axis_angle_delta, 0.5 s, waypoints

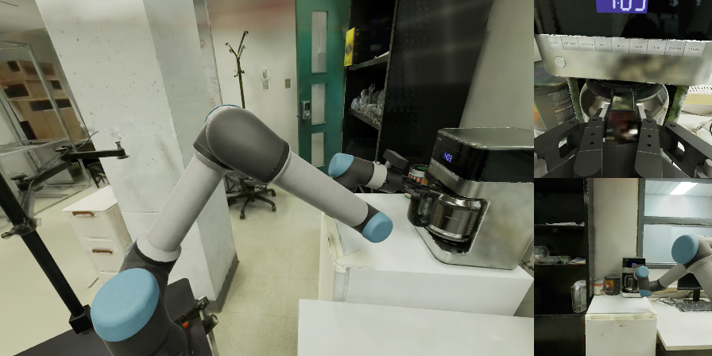R 816 -128 195, 77 -54 -33, -58 -82 0, 29. Camera 132 -419 527, 41 82 -39, 88 -47 -8

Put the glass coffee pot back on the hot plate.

position: 1.0 -0.8 -0.4; rotation: -0.10 0.97 -0.21 0.3; gripper: 0.0
